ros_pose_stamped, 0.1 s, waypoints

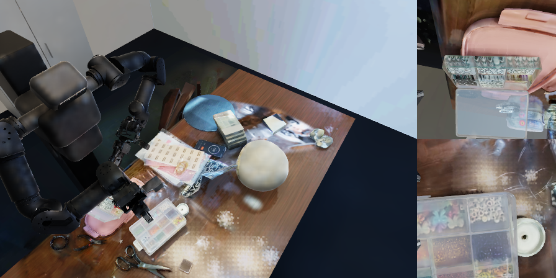R 414 -57 80, 12 14 -98, 95 -29 7, 59. L 104 34 83, 17 -89 -43, 16 -41 90, 42. Camera 891 -300 1148, -36 53 -77, 82 57 1
right_pose: {position: {x: 0.4143, y: -0.0567, z: 0.0798}, orientation: {x: -0.798, y: -0.596, z: -0.091, w: 0.022}}
right_gripper: {position: 0.0590}
left_pose: {position: {x: 0.1042, y: 0.0345, z: 0.0833}, orientation: {x: 0.838, y: 0.114, z: 0.027, w: 0.533}}
left_gripper: {position: 0.0424}

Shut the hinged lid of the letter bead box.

right_pose: {position: {x: 0.4104, y: -0.0545, z: 0.0598}, orientation: {x: -0.799, y: -0.595, z: -0.089, w: 0.026}}
right_gripper: {position: 0.0577}
left_pose: {position: {x: 0.1034, y: 0.0338, z: 0.0832}, orientation: {x: 0.838, y: 0.115, z: 0.027, w: 0.533}}
left_gripper: {position: 0.0420}
